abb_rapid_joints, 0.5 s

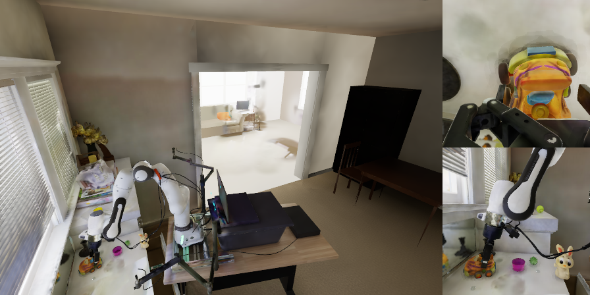R joints -11 28 20 -130 -12 170 -16, 581 129 -171, 22 16 -96, -56 83 0, 88. Camera -70 1235 1011, -16 -91 -37, -98 18 0
MoveAbsJ [-10.9,28.1,19.7,-129.5,-12.1,170.2,-16.1], vmax, fine, tool0;
g_MoveTo 87.8;

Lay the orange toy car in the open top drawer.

MoveAbsJ [-10.9,27.9,19.7,-129.7,-12.1,170.2,-16.1], vmax, fine, tool0;
g_MoveTo 63.3;
